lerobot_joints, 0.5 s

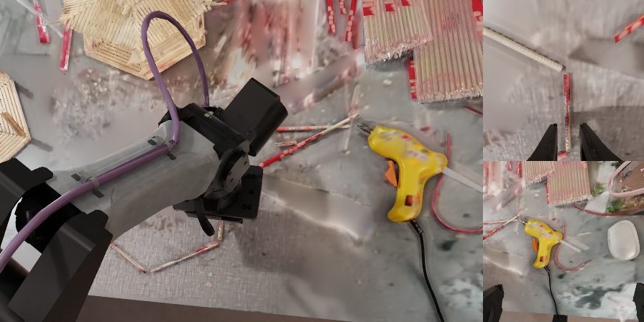R joints -14 75 90 -79 -7 -11, 273 -278 307, 45 1 -89, -2 -100 -3, 90. L joints -36 106 61 -42 -2 -30, 260 45 33, 6 0 -100, -12 -99 0, 16. Camera 9 -8 867, 35 3 -94, 2 -100 -3
{"right_j1.pos": -14.0, "right_j2.pos": 74.8, "right_j3.pos": 89.6, "right_j4.pos": -79.2, "right_j5.pos": -7.1, "right_j6.pos": -10.7, "right_grip.pos": 100, "left_j1.pos": -36.4, "left_j2.pos": 105.5, "left_j3.pos": 60.9, "left_j4.pos": -42.4, "left_j5.pos": -1.9, "left_j6.pos": -29.5, "left_grip.pos": 17}

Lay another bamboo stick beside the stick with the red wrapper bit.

{"right_j1.pos": -14.0, "right_j2.pos": 74.8, "right_j3.pos": 89.6, "right_j4.pos": -79.2, "right_j5.pos": -7.1, "right_j6.pos": -10.7, "right_grip.pos": 100, "left_j1.pos": -18.5, "left_j2.pos": 80.6, "left_j3.pos": 53.3, "left_j4.pos": -50.3, "left_j5.pos": -4.8, "left_j6.pos": -11.6, "left_grip.pos": 18}
